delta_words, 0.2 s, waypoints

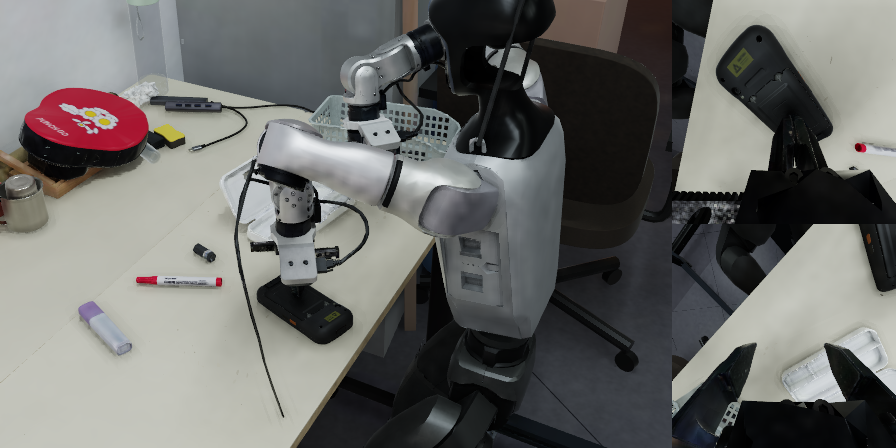R 56 730 1152, 10 96 -26, -94 1 -33, 75. L -54 791 957, 1 100 -6, -99 0 -12, 0. Camera 828, 0 58 82, 100 0 0

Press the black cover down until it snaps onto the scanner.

R open 1 L right 7 up 7 tipaway 1 tipright 1
